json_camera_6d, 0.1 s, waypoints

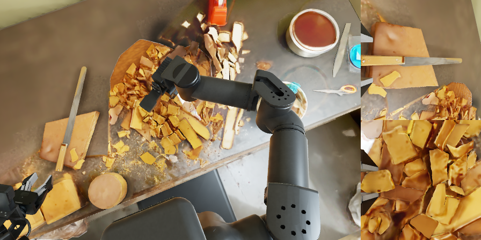R -50 -110 969, -1 17 98, -81 -58 9, 30. L -483 205 839, 10 -58 81, 99 14 -3, 49. Camera 1017, 0 -16 -99
{"right": {"position": [-0.050, -0.110, 0.969], "rotation": [-0.585, 0.798, -0.148, -0.811, -0.578, 0.091], "gripper": 0.030}, "left": {"position": [-0.483, 0.205, 0.839], "rotation": [0.098, -0.804, -0.586, 0.990, 0.139, -0.025], "gripper": 0.049}}

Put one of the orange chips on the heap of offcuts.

{"right": {"position": [-0.050, -0.109, 0.970], "rotation": [-0.587, 0.794, -0.156, -0.809, -0.580, 0.095], "gripper": 0.048}, "left": {"position": [-0.483, 0.205, 0.839], "rotation": [0.099, -0.800, -0.591, 0.990, 0.140, -0.024], "gripper": 0.050}}
